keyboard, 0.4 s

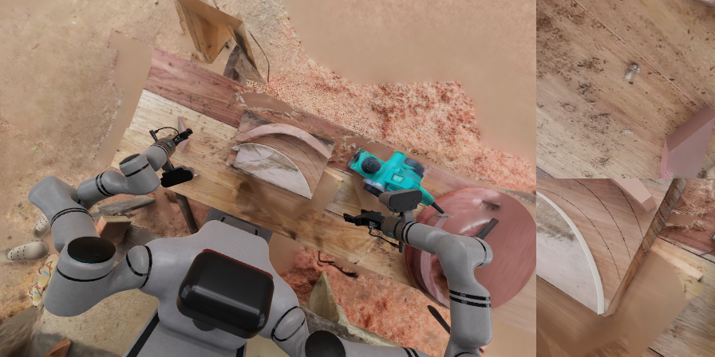R 281 744 -194, -30 95 -3, 95 30 11, 62. L -308 845 66, -5 94 34, -95 6 -30, 64. Camera 908, 0 99 -10, 100 0 0

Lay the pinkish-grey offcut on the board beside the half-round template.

L> a6 f2 s5 k1 e3 j2
